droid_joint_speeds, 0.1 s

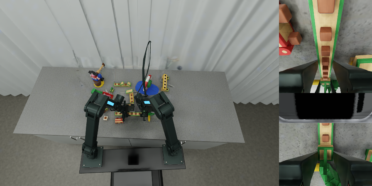R joints 29 123 64 -29 2 123, 297 -86 30, -2 -1 -100, 100 -6 -1, 31. L joints -24 128 58 -5 28 66, 304 30 18, -3 -51 -86, 100 -5 0, 31. Camera -93 -45 1137, 46 -1 -89, -3 -100 -1

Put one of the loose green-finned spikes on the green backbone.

[-0.01, -0.14, 0.00, -0.18, 0.00, -0.01, 0.81, -0.02, 0.00, 0.02, -0.02, -0.04, -0.01, 0.82]
